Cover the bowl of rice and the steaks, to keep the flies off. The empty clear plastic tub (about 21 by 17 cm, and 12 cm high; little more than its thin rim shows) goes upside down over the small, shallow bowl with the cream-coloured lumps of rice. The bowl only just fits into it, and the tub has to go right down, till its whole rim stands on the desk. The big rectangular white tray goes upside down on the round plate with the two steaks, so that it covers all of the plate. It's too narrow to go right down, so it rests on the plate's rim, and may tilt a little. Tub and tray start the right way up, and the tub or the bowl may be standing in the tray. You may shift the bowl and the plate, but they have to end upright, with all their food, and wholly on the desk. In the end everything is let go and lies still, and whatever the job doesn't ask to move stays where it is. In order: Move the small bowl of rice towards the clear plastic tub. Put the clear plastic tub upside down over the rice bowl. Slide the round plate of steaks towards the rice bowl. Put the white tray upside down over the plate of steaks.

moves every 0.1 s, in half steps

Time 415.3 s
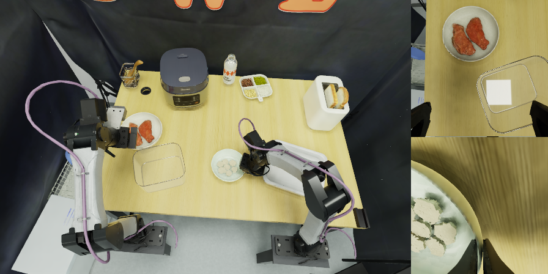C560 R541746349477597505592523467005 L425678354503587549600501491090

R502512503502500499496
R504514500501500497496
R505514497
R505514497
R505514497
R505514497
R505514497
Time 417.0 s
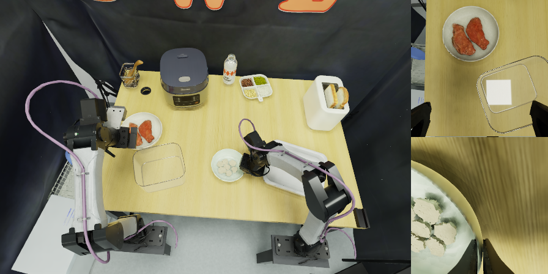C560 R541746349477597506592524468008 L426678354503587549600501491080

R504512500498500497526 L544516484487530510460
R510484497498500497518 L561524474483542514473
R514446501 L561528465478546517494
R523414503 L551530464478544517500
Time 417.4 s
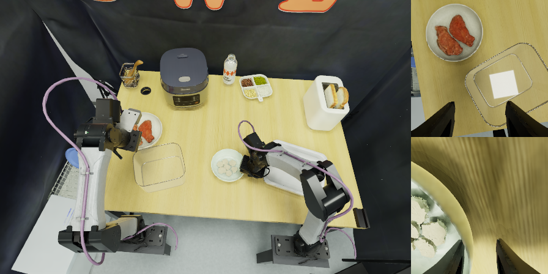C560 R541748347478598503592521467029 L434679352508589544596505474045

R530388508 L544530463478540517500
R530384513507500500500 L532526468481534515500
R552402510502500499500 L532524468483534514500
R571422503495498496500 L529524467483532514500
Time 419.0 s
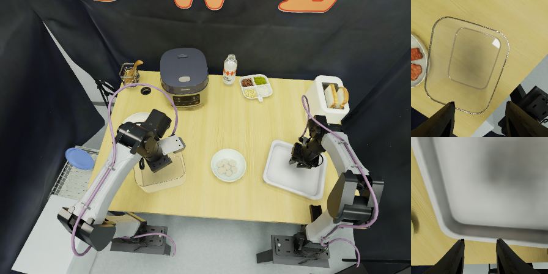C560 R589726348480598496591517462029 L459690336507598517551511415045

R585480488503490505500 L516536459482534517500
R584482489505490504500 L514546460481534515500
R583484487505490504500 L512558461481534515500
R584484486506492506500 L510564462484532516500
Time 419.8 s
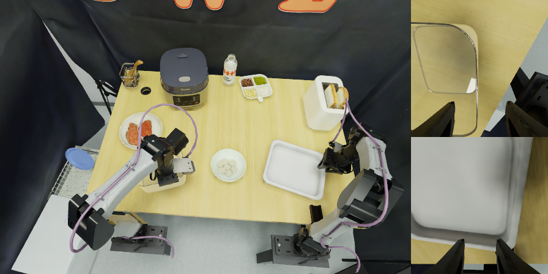C560 R617726343477597500590521462029 L463710328498600502526503403045

R549482488508490502500 L504534507503504498500
R542482489508492502500 L504510507505504497500
R539482491508492502500
R534484492508494502500 L497500495
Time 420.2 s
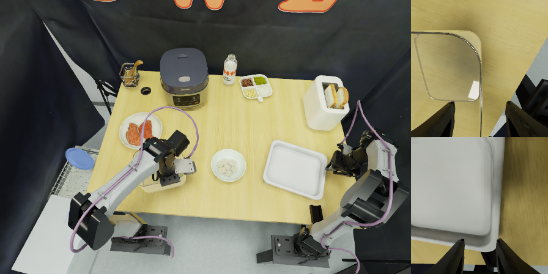C560 R626725341477597503591522465029 L465714330500600505525505403045

R528484493506494503500 L493500492
R523484496506496503500 L492500491
R520482498505496501500 L491500489
R519482496505496501500 L491500489
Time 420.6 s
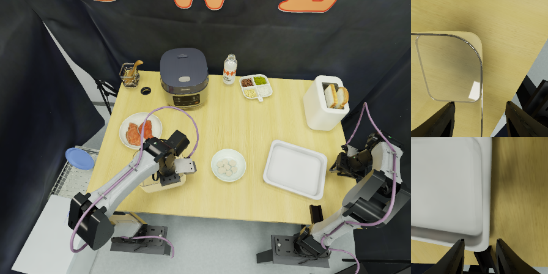C560 R629726340477597505591523466029 L465714330500600505525505403045

R520482498505498501500 L491500489
R520482498505498501500 L491500489
R515484498 L491500489
R507484500 L491500489
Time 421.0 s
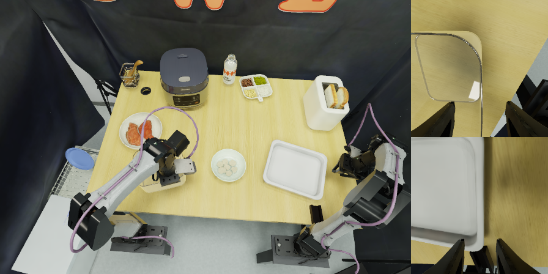C560 R631725339477597506591523466029 L465714330500600505525505403045

R505484501 L494498490
R504484502 L495498491
R504484502 L496500493
R504484502 L496500493
R504484502 L497500495
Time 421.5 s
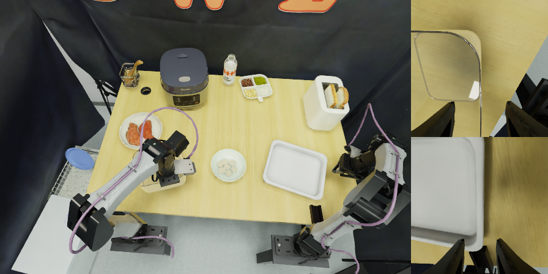C560 R631725339477597506591523467029 L464714329500600505524505403045

R504484502 L497500495
R503486501 L497500495
R499492498 L497500495
R498496497 L497500495
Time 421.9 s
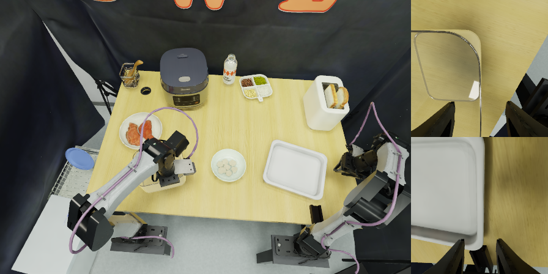C560 R632723339477597507591524467029 L464714329499600505524505403045

L497500495
L498500497
hold
hold
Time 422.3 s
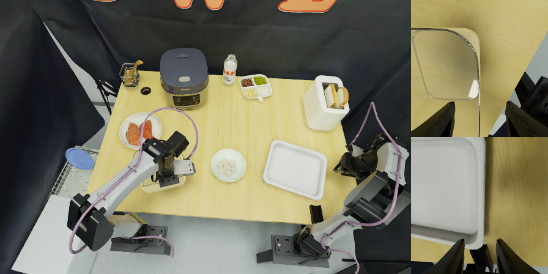C560 R632723339477597507591524468029 L464714328499600504524504403045

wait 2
L499520503
L501540506
L502536508
L506534515
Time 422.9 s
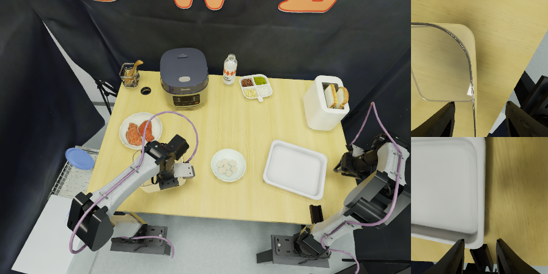C560 R632723339476597507591525468029 L463719327497600502523503403045

L508532518
L504540516502498499500
L506528515
L507524517
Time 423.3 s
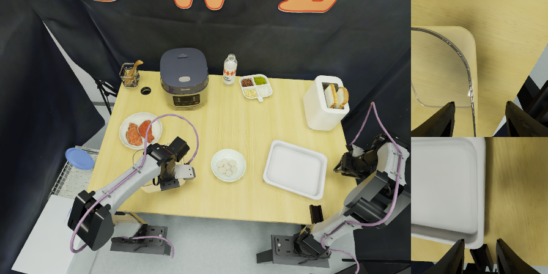C560 R632723339476597507591525468029 L463723327497600502523503403045

L504524516
L502528511
L502528511
L503528512
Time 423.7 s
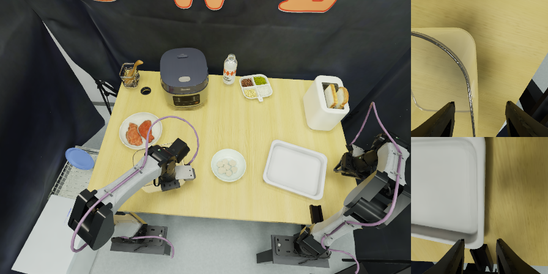C560 R632723339476597507591525468029 L463726328498600503523503403045

L503526512
L501522513
L500516512
L500512512
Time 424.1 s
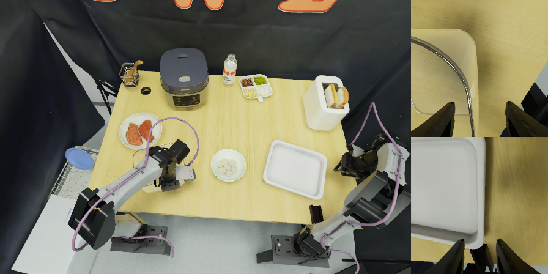C560 R632723339476597507591525468029 L463728328498600503523503403045

L501510509
L501510509
L501510509
L500510507
L500510507
L500510507
L500508507
L500508507
L500508507
L500508507
L500508507
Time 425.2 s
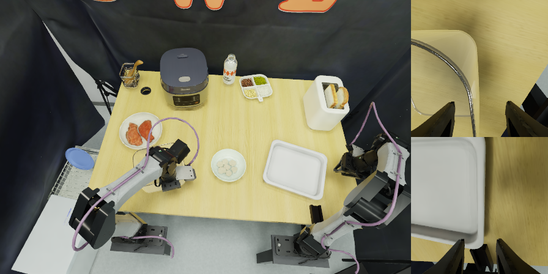C560 R632723339476597507591525468029 L464728329498600503523503403045

L500508507
L499504505
hold
hold
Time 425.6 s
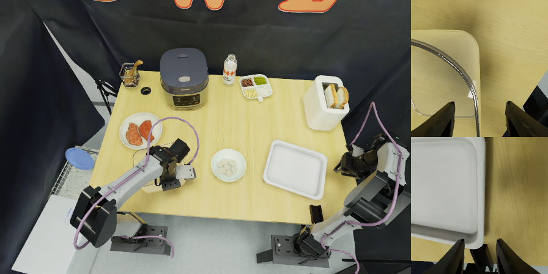C560 R632723339476597507591525468029 L464729329498600503524503403045

hold
hold
L500502500500500500460
L500502500500500500460
L500500500500500500475
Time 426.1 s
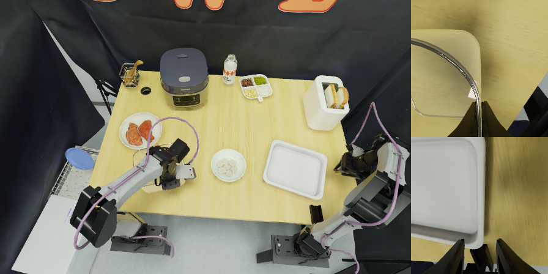C560 R632723339476597507591525468029 L463729330498600503524504403002

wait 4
L500482504503500501498
L501462509507500500498
L507434517511500498498
L517408525514500496498
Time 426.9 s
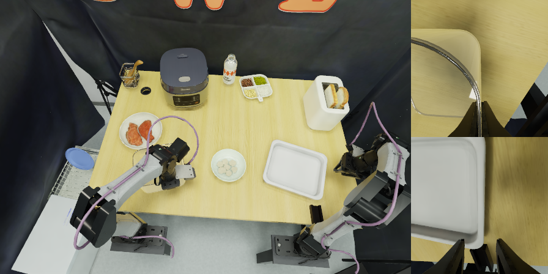C560 R632723339476597507591525468029 L463726329498600502524502403002

L528412537518498495498
L531434538518498495498
L529458530514498496498
L523470524511496498498
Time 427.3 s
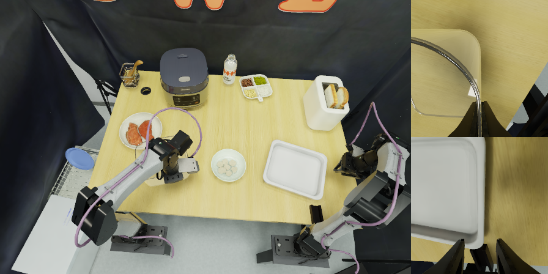C560 R632723339476597507591525468029 L468719333501600506523505403002

L521468525511496496498
L523464528515496494498
L525462532517496493498
L527464531517496493498
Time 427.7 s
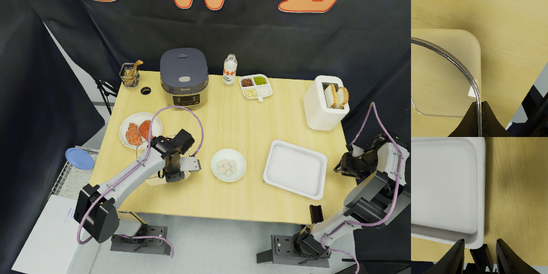C560 R632723339476597507591525468029 L469718333501600505524505403002

L527466531517496493498
L522468526515496494498
L517468525515496494498
L516470523515496494498
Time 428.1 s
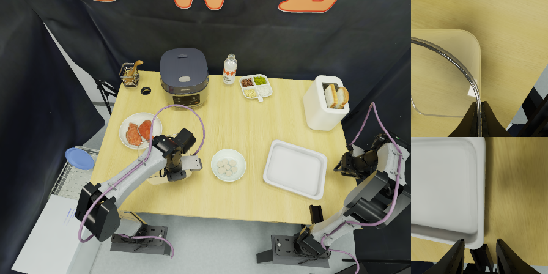C560 R632723339476597507591525468029 L470718334501600506524505403002

L514470524513498495498
L513470523514498496498
L513470523514498496498
L513470523516498496498
L513472523514498496498
L512472521514498496498
L513472523514498496498
L513470523516498496498
L511470524516498496498
L511470524516496496498
L536466542523494492498
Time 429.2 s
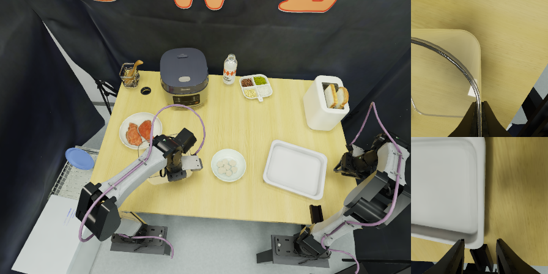C560 R632723339476597507591525468029 L471718334501600506524505403002

L558460561530492485498
L578454580539492480498
L571454579540490482498
L574450584544488480498
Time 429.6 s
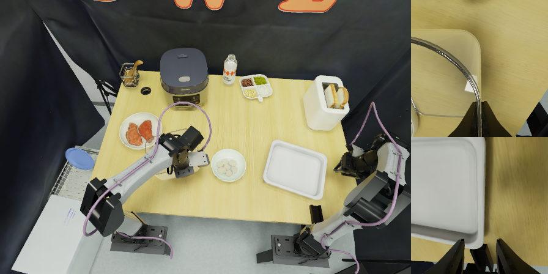C560 R632723339476597507591525468029 L479717339506599513526511404002

L576448588545486479498
L584444595549486477498
L575444586545488479498
L580436590546486476498
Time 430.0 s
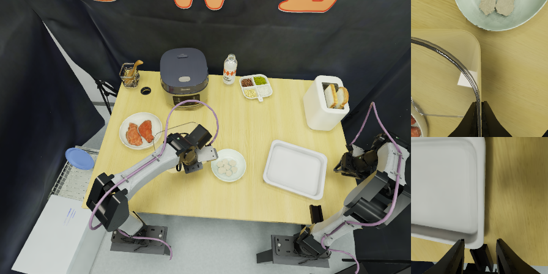C560 R632723339476597507591525468029 L487716346511597523530519406002

L583430593547484473498
L593426599552484470498
L580428588547486473498
L583424588549484469498
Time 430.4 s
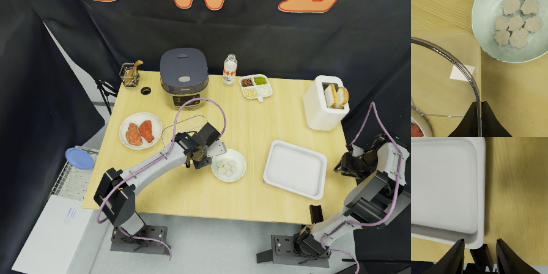C560 R632723339476597507591525468029 L497715353516593532535525410002

L588418593551482468498
L599412600554480465498
L584412586548484468498
L561412571543486471498
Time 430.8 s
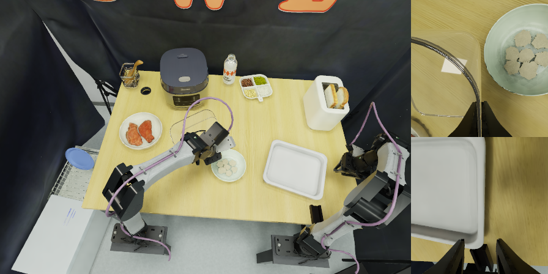C560 R632723339476597507591525468029 L505715359520589541540531414002

L562406573545484470498
L577402582549482465498
L596398590553480460498
L583400579548484463498
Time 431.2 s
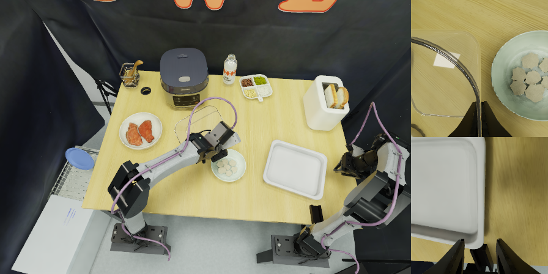C560 R632723339476597507591525468029 L512714364524584549546535418002

L585392580551482459498
L589384583553480456498
L579386577551480459498
L576384572548482459498
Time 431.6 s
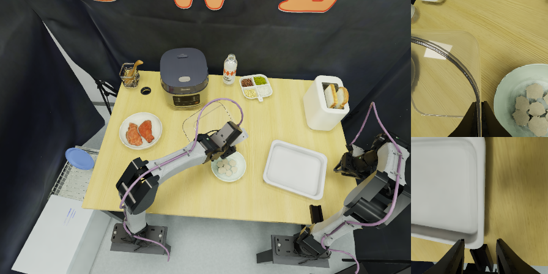C560 R632723339476597507591525468029 L521713369528577557552538424002

L581378573549480453498
L569380569547480457498
L583374572553478451498
L566378559547482457498
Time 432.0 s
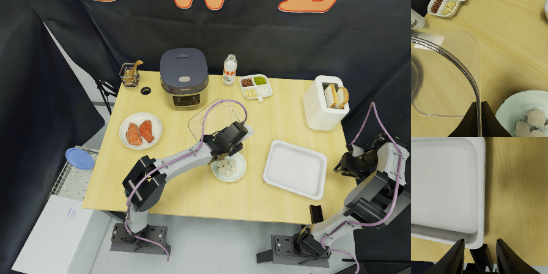C560 R632723339476597507591525468029 L528712373531570564559539429002

L561376557545482458498
L572368560547480450498
L563368558545480454498
L554372550542484457498
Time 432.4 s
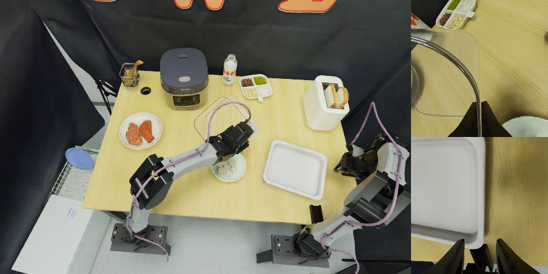C560 R632723339476597507591525468029 L534711377533563570565538434002

L564366551546482451498
L555368547543482455498
L549372546540484457498
L560370544542482448498
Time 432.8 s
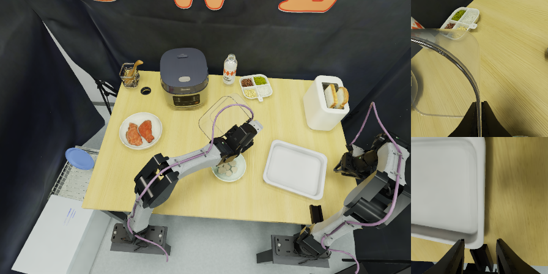C560 R632723339476597507591525468029 L538710379535558574569537438002

L550368543541482451498
L569362548547478441498
L557364539542482448498
L545362534539484452498
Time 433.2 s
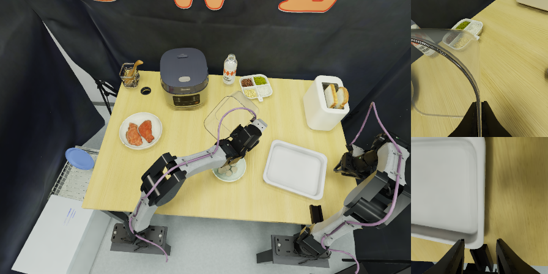C560 R632723339476597507591525468029 L544710382537550578575534443002

L549360534542482444498
L540360533539482448498
L555364535543480438498
L563372529545480430498
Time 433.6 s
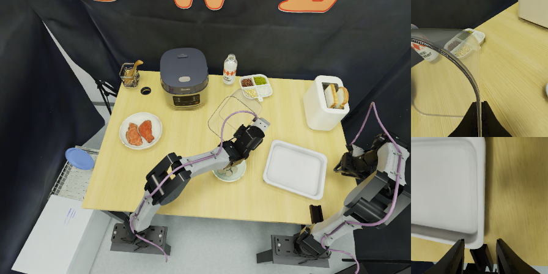C560 R632723339476597507591525468029 L549710384538542583581529448002

L573376527548478419498
L569398516548480415498
L561414506546480411498
L537428497539482423498
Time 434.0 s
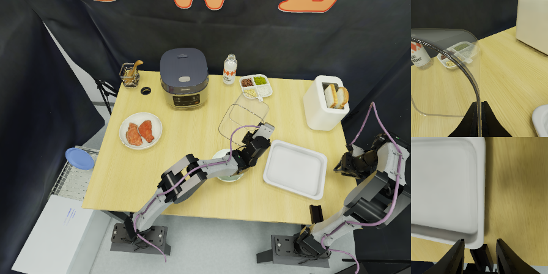C560 R632723339476597507591525468029 L558716385540527588587519455002

L517432493534484434498
L504440491527488447498
L499440494523490457498
L501452497520492463498
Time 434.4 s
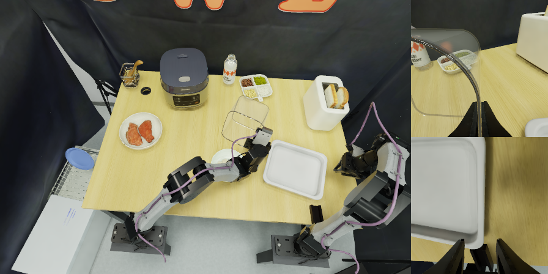C560 R632723339476597507591525468029 L559718384538513591592507461002

L501462497519494468498
L502472496518494471498
L502470496516496475498
L504476495512496481498
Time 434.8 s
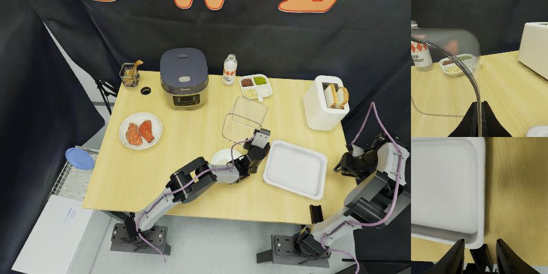C560 R632723339476597507591525468029 L558719384537507593593503463002

L503480494508498486498
L503486494506498490498
L503492494504498491498
L503498494502498492498
L503504494501498495498
L503504494501498495498
L503504494501498495498
L503504494501498495498
L503504494501498495498
L503504494501498495498
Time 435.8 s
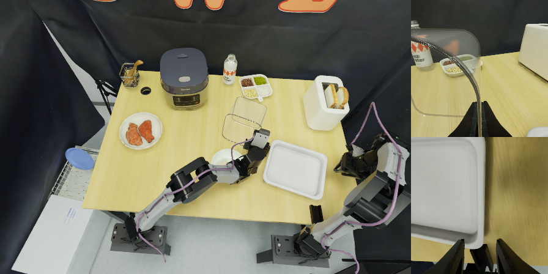C560 R632723339476597507591525468029 L558719384536506593593502464002

L503504494
L503504494
L504504495
L504504495
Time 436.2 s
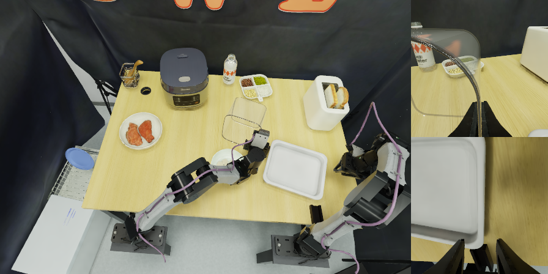C560 R632723339476597507591525468029 L558718384534505594594501466002

L506506494
L507506496
L507506496
L507506496
L507506496
L507506496499504498538
L507506496499504498538
L505502497500504500525
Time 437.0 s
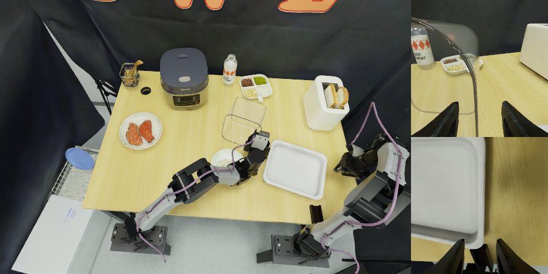C560 R632723339476597507591525468029 L558721383535506594594501465038

L501490502
L498484504
L498484504
L489478493489500502500
L479474480476500507500
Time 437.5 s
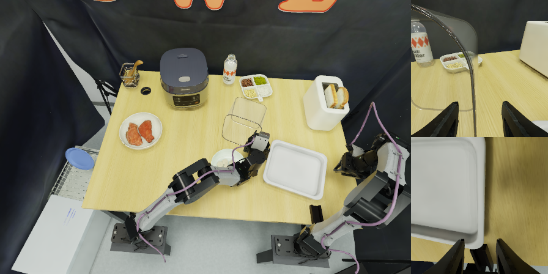C560 R632723339476597507591525468029 L558722383535507594594501465038

L478478474465502511500
L482460473464502509500
L484466479463500508500
L484496484460500514500
